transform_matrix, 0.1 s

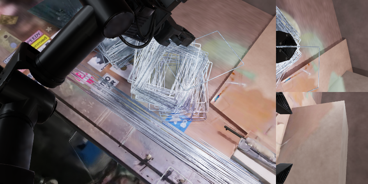R 481 -337 222, 93 25 -28, 26 -96 0, 103. L 637 270 188, 63 -30 -72, -43 -90 0, 3. Camera 103 42 882, 39 30 -87, 62 -79 1
right matrix: 0.271 0.263 0.926 0.481 0.076 -0.965 0.252 -0.337 0.960 0.002 -0.281 0.222; gripper: 0.103
left matrix: 0.650 -0.430 0.627 0.637 -0.309 -0.903 -0.299 0.270 0.694 0.000 -0.720 0.188; gripper: 0.003

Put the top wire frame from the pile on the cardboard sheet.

left matrix: 0.640 -0.434 0.635 0.669 -0.310 -0.901 -0.304 0.231 0.704 -0.002 -0.711 0.227; gripper: 0.000
